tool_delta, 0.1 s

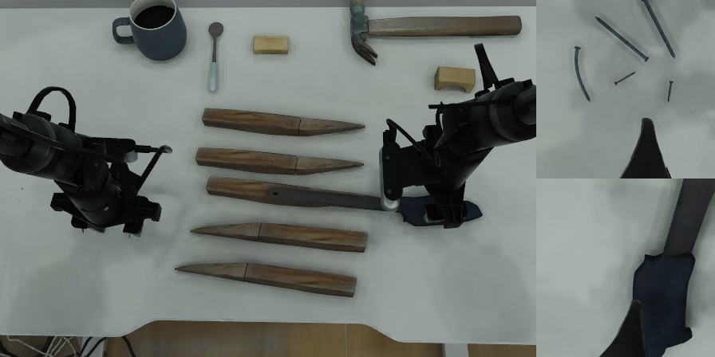R 208 791 327, -3 100 3, -10 -4 99, 69. L -240 787 284, 0 100 0, 99 0 -12, 49. Camera 842, -3 91 41, 100 3 0

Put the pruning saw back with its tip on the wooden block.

R499492475503499500501 L500500500500500500499
